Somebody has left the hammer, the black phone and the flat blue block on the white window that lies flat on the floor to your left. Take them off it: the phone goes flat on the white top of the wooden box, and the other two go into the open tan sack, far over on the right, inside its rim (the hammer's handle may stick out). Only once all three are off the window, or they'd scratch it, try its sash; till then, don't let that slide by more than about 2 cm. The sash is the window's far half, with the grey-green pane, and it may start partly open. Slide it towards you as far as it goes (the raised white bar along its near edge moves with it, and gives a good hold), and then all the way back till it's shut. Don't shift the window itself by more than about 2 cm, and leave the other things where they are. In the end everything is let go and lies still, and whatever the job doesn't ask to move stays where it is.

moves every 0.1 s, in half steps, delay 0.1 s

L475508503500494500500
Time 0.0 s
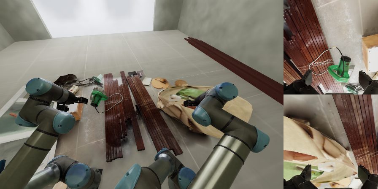C545 R587643365500589546400497506087 L398642372502588547400500503088

L452514503498488501500
L413526507497478499500
L392532508496472500500
L370538512496466500500
L366540512496466500500
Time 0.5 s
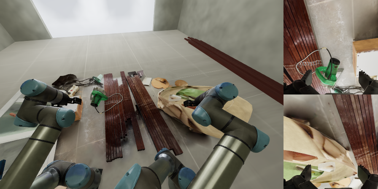C545 R587643365500589546400497506087 L382646374495589545401501489088

L361542511496466500500
L362542509496466500500
L363540511496464500500
L361538511497464497500
L361538511497464497500
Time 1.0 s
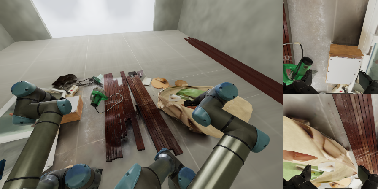C545 R587643365500589546400497506087 L351656376484591539408500462088

L361538511497464497500
L361538511497464499500
L361540511497464499500
L360540510497464497500
L361540511497464497500
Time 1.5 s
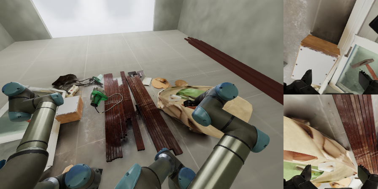C545 R587643365500589546400497506087 L322664378476592532420500440088

L359538510497464497500
L361540511497464497500
L360540510497464497500
L361540511497464497500
L360538510497466497500
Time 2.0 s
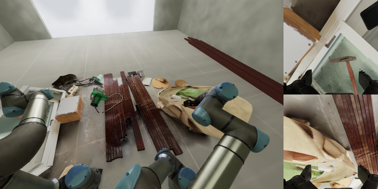C545 R587643365500589546400497506087 L291674381472593521441500420088

L360540510499464496500
L371552508499468496500
L379560509499470496500
L406572505499480498500
L425578505499486498500
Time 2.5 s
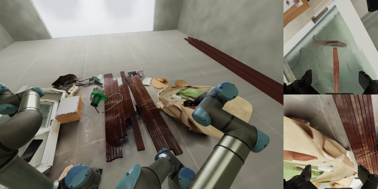C545 R587643365500589546400497506087 L259686384470595512465500406088

L454574502
L465564503
L483536500
L493518498
hold
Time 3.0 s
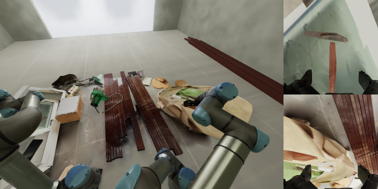C545 R587643365500589546400497506087 L249699384470595510469500405088

hold
hold
hold
L499522503500500500469
L499546503500500500469
L501580504500500500470
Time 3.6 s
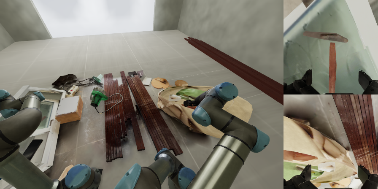C545 R587643365500589546400497506087 L249701384470595510469500405079

L501594504500500500485
L501592504
L501578502
L503558501
L503546501
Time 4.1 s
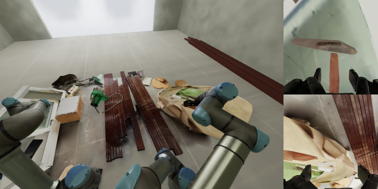C545 R587643365500589546400497506087 L249719384470595510469500405056

L501526502
L501514502
L501506502500500500460
L501504502500500500460
L501504502500500500460
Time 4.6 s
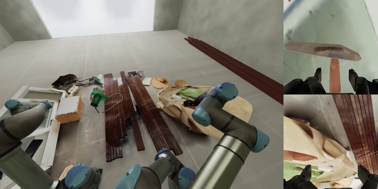C545 R587643365500589546400497506087 L249724385469595510469500405048

L503504501498500501461
L503504501498500501476
L502504499500500500484
L502504499499500498484
L502504499499500498484
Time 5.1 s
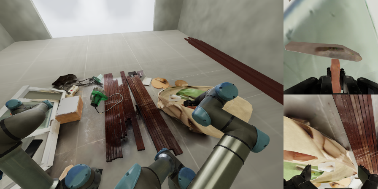C545 R587643365500589546400497506087 L249724385469594510469500405017

L501504497
hold
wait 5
R484502502500494500500 L502476499
R467504504500488500500 L502450499
R441508509498480501500 L506402500500502500490
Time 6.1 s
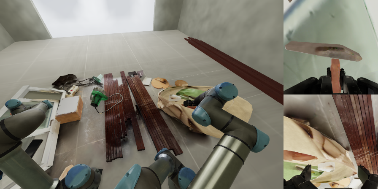C545 R586644365500589546400497504087 L250722384470595509469500405017

R429510510497476499500 L510372503503506501490
R409514513497468499500 L555376503503524501490
R401514514497464499500 L595400503503542501490
R393516517497462499500 L636440503501558502490
R395516516497462499500 L643460504503562501490
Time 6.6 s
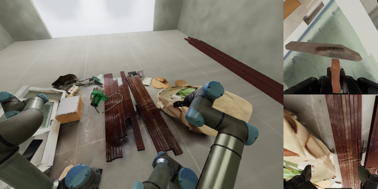C545 R567646368490589544402498482087 L262700384472595515453500412017

R395514516497462499500 L651478503503564501490
R394516514496462500500 L650476501503564501490
R392514515497462499500 L650476501503566501490
R392514515499462498500 L651476503503566501490
R393514517499462498500 L651478503503566501490
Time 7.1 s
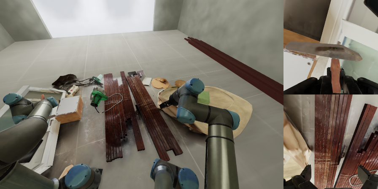C545 R543650371478590537412498453087 L296695384483595528416501446017

R393514517497462497500 L653478503501564502490
R393514517497462497500 L652480501500564500490
R394514514499462496500 L652478501502564499490
R394514514499462498500 L651480499502566499490
R392512515499462498500 L653480498502566499490
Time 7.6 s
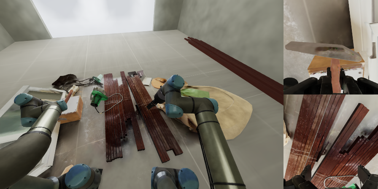C545 R521653375471592528427498431087 L327692385498595532401501490017

R393512517499464498500 L653480498502564499490
R392512515499462496500 L654480500502564499490
R394514514499462496500 L652480501502564499490
R394514514499462496500 L651480499500566500490
R394516514499462498500 L651480499500564500490
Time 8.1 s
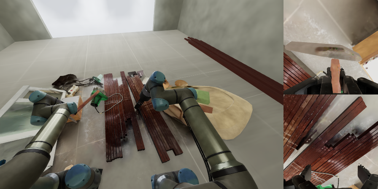C545 R496656378466592518451499413087 L362688384515594530409502540017

R392514515501462497500 L653482498500566500490
R392514515501462497500 L653482498502564499490
R392514515501462497500 L652482496502566499490
R395514516499462498500 L651478499502564499490
R396514513499462498500 L651480499499566498490
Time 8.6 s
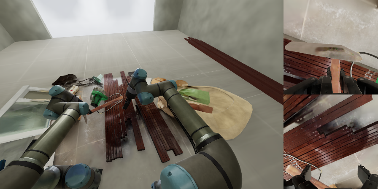C545 R470659382464593506482500402087 L400685383529594517445502583017

R406512512499468498500 L647480498499562498490
R416512510501472497500 L640482499499560498490
R437510509501478497500 L611484499502546499490
R451508506501482497500 L585486500502536499490
R475504503499490498500 L542492499502518499490
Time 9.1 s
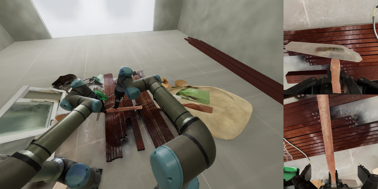C545 R451662384466594498504500400087 L431681383534594502487503599017

R487502500 L518494502500508500490
hold
hold
hold
hold
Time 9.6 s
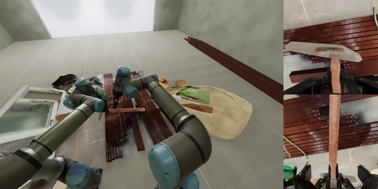C545 R449662384466594497508500400087 L434681383534594500492503600017

hold
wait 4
R494518500501500502468
R487536499501500502468
R479560495500502500469
R474572495498502501484
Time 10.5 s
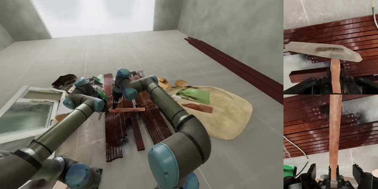C545 R447665385465594498508500400072 L434680383534594500492503600017

R475574496
R478566498
R482550496
R486542497
R493524498
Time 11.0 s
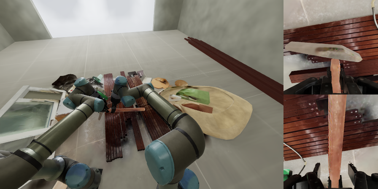C545 R442680384465594497507500400056 L434680383534594500492503600017

R497514499
R499504498500500500460
R499504498500500500460
R502504499500500500460
R502502499500500500460
